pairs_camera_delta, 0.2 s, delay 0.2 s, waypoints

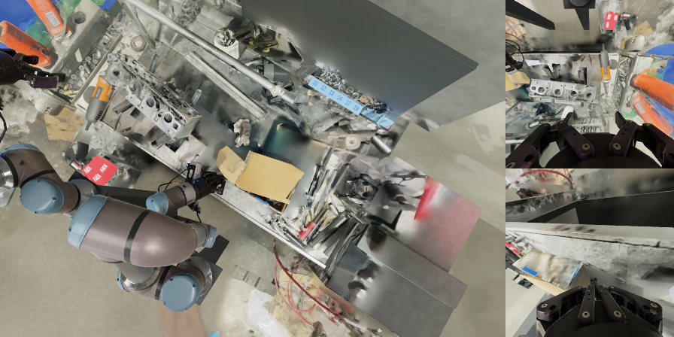R -104 31 1132, 68 -30 67, -70 -56 45, 0. L -550 -274 790, 28 -31 91, -84 -54 7, 88. Camera 1170, 0 -12 -99

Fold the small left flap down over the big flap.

R: position x=+5 y=-35 z=-89 rotation rx=-0.1 ry=-15.9 rz=-6.0 grip=+1
